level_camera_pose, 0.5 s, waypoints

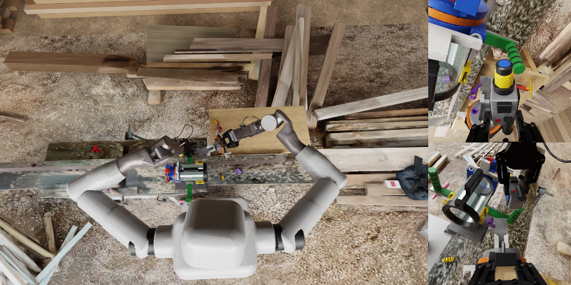R 33 1072 361, -77 62 -16, -36 -22 91, 26. L -119 1074 336, 32 90 31, -48 -13 87, 36. Camera 1349, -1 95 32, 100 1 0
R508768340423562484464478591026 L470769334532590531452487587036

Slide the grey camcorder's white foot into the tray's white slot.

R508768340423562484464478591000 L482777334523592531464478591000
